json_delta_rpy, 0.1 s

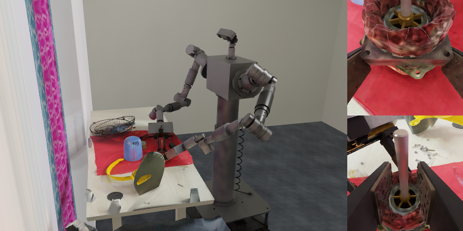R 441 116 94, 23 86 -46, 96 -27 -1, 24. L 421 151 38, 39 -67 -64, -87 -50 -1, 71. Camera 940 1674 876, -32 -88 -34, -94 34 0

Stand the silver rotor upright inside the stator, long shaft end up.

{"left": {"grip": 0.40}}
